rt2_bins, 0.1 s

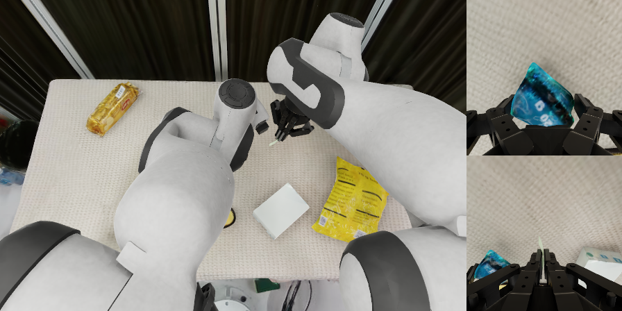R 616 -110 104, -30 23 -92, -61 -79 1, 3. L 599 32 40, 10 7 -99, -81 -58 -12, 72. Camera 252 -5 849, 37 2 -93, 8 -100 0

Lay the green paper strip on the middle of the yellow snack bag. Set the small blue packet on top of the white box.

0 127 127 128 128 128 128 255 127 128 128 128 128 127 40
